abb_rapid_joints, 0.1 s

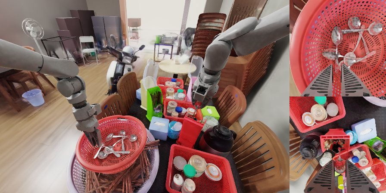R joints 92 -37 -155 -111 11 1 51, 554 -267 334, 28 -14 -95, 59 81 5, 34. L joints -66 46 147 -89 -131 61 5, 409 283 172, -18 -13 -97, -26 -95 18, 25. Base. Camera 53 25 746, 81 1 -58, 1 -100 1
T_ROB_R: MoveAbsJ [92.2,-37.4,-155.4,-111.0,10.9,0.9,50.8], vmax, fine, tool0;
T_ROB_R: g_MoveTo 34.5;
T_ROB_L: MoveAbsJ [-66.0,46.3,147.5,-88.5,-131.2,61.0,4.6], vmax, fine, tool0;
T_ROB_L: g_MoveTo 25.5;
Set_base [0.0,0.0,0.0];

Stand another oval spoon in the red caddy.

T_ROB_R: MoveAbsJ [92.6,-39.9,-156.8,-111.6,9.8,2.4,48.9], vmax, fine, tool0;
T_ROB_R: g_MoveTo 0.0;
T_ROB_L: MoveAbsJ [-61.0,40.5,146.0,-80.5,-130.4,64.9,0.1], vmax, fine, tool0;
T_ROB_L: g_MoveTo 25.9;
Set_base [-0.1,-0.3,0.0];
